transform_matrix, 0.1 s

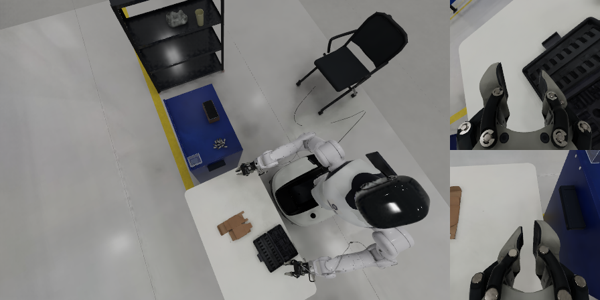R 439 -429 207, 87 -15 -46, -15 -99 3, 14. L 468 238 137, 86 -32 -41, -47 -80 -37, 45. Camera 641 -246 1531, -15 -27 -95, -88 48 0
right matrix: 0.461 -0.151 0.875 0.439 -0.043 -0.988 -0.148 -0.429 0.887 0.030 -0.462 0.207; gripper: 0.014
left matrix: 0.212 -0.473 0.856 0.468 -0.505 -0.802 -0.318 0.238 0.837 -0.365 -0.409 0.137; gripper: 0.045

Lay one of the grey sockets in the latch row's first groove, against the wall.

right matrix: 0.516 -0.244 0.821 0.437 -0.126 -0.970 -0.209 -0.461 0.847 0.004 -0.531 0.222
left matrix: 0.200 -0.565 0.800 0.475 -0.593 -0.720 -0.360 0.219 0.780 -0.402 -0.479 0.134
